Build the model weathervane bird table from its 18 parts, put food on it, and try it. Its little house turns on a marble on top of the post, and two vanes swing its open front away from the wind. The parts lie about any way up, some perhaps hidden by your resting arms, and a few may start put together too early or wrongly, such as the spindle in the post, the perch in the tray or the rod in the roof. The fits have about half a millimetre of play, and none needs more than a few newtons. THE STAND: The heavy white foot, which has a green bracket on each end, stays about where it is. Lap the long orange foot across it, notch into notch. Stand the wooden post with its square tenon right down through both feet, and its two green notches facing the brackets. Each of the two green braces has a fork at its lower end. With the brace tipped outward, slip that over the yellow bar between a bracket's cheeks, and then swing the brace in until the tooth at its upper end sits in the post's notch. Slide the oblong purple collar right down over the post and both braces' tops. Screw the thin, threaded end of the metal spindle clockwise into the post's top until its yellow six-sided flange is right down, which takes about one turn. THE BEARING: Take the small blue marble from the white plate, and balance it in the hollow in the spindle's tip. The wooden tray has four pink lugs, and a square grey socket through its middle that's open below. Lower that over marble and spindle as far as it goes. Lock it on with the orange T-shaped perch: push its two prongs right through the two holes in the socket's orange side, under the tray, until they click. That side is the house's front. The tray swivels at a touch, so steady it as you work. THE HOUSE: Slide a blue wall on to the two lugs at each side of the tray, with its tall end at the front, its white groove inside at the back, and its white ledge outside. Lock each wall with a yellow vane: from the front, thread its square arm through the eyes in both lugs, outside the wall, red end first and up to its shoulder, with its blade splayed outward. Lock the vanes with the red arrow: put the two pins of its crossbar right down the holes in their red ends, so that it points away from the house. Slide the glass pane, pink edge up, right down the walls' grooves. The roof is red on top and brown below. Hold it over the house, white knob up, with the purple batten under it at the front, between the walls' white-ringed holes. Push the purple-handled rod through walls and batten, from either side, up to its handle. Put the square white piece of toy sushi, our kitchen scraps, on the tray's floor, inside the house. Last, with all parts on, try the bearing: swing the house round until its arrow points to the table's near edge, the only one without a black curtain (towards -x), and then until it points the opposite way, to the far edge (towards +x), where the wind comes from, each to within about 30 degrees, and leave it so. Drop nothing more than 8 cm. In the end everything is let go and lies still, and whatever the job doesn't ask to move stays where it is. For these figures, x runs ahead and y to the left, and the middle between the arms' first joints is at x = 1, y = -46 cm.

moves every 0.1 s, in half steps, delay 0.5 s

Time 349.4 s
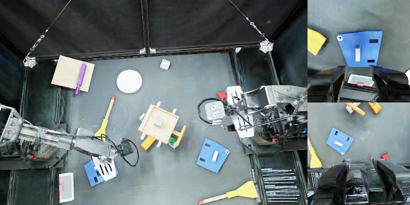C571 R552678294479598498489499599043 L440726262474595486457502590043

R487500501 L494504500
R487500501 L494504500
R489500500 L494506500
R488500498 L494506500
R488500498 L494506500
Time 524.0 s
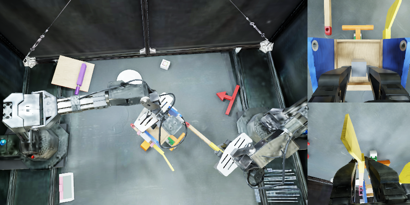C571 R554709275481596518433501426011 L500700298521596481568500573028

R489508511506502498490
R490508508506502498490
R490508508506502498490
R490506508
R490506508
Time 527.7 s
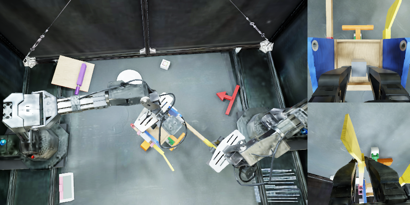C571 R549710277482596521433504426011 L500700298521596481568500573028

R496500502
R495500504
R495500504
R492500508
R490500508
R492500508
R490500508
R489500509
R492502508
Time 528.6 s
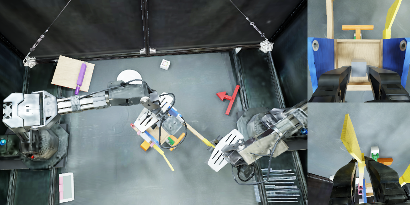C571 R548710278482596521433504426011 L500700298521596481568500573028

R496502506
R500500500
hold
hold
hold
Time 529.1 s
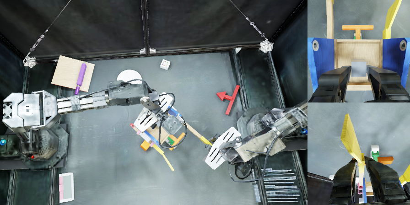C571 R546710280482596521432504426011 L500700298521596481568500574028

R498500501
R497500503
R497500503
R495500504
R490500506
R487500512
R485500515501502502490
R486498512
R487500510499502498490
R487498512
R487498512497500497490
R489500509
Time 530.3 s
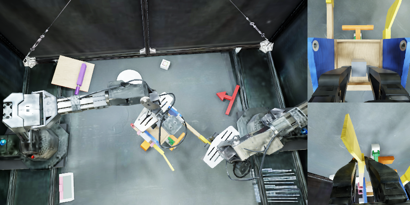C571 R544710281483596521432504427011 L500700298521596481568499573028

R489500509
R489502511
R489500511497500497490
R490500508
R490500508
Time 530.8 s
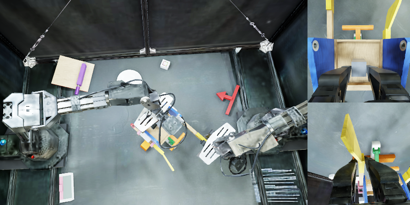C571 R541709284484597520432504427011 L500700298521596481568499573028

R489502509
R489502511
R489502509
R489500509
R489500509
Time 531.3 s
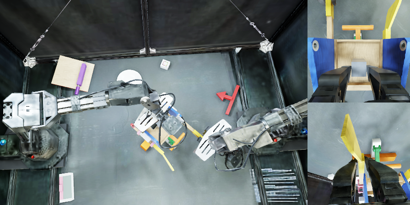C571 R539709286485597519432504427011 L500700298521596481568500573028

R489500509
R487500510
R489500509
R489500509
R489500509497500499490
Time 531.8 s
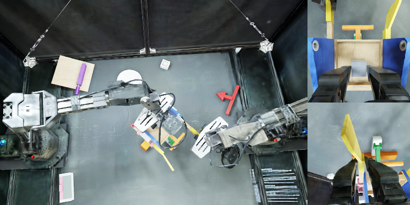C571 R536709288485597519432504427011 L500701298521596481568500573028

R487500512
R487498512
R487498512
R489498509
R489500509
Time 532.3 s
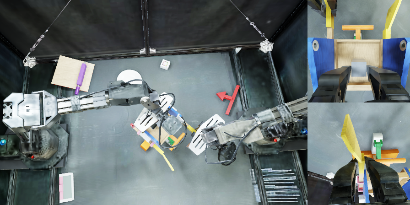C571 R534710291486597519432504427011 L500701298521596481568500573028

R489500509
R487498510
R487498510
R489500509499500498490
R487498510
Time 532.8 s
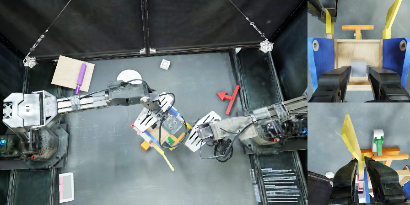C571 R531710293486597518432504427011 L500701298521596481568500573028

R487500512
R487498512
R489496511
R489496511
R489498511
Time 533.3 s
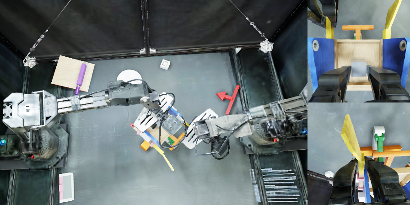C571 R529710295487597518432505427011 L500701298521596481568500574028

R489498509497498499490
R489498509
R489498509
R489496509
R490496506
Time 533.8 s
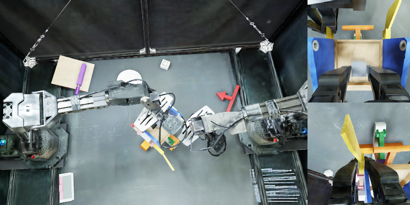C571 R526709298487598518432505426011 L500701298521596481568500574028

R492496506
R493496505
R493496505
R493496505
R493496505
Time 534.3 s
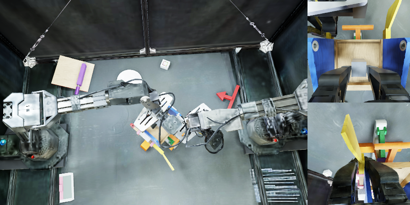C571 R525709299489598517433505426011 L500701299521596481568500574028

R493496505 L501498497
R493496505 L501498497
R493498505
R493496505
R493496505
R493496503
R492496506
R489496509
R487498510
R500500500500500500490
R500500500
R499498503
R500496500
R502496499
R502494499
